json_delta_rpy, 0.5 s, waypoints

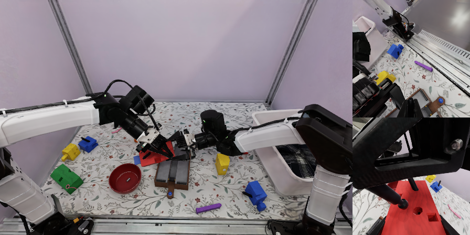R 207 50 177, -19 96 -20, 83 27 48, 60. L 148 40 231, -35 -76 -55, -71 60 -37, 9. Camera -172 9 649, 77 2 -64, 2 -100 -1

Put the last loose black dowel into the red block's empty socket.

{"right": {"grip": 0.21}, "left": {"position": {"x": 1.1, "y": 0.3, "z": 7.4}, "rotation": {"roll": -1.9, "pitch": 0.0, "yaw": -0.6}, "grip": 0.00}}
